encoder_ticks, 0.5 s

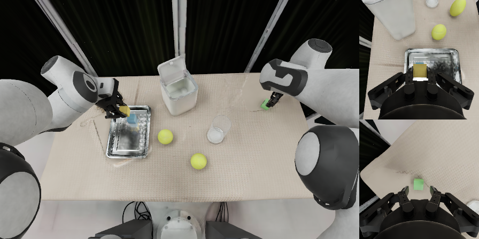R joints -10 34 -5 -104 5 138 60, 628 -413 79, 0 0 -100, -84 54 0, 64. L joints 7 18 -1 -125 -34 136 76, 545 244 109, 0 -39 -92, -100 -2 0, 32. Camera 194 -11 853, 39 2 -92, 2 -100 -1
1937,2435,1991,861,2099,3619,2735,64,2126,2258,2039,621,1665,3601,2916,32

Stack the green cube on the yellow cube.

1937,2435,1991,861,2099,3619,2735,64,2125,2266,2044,617,1680,3617,2915,0
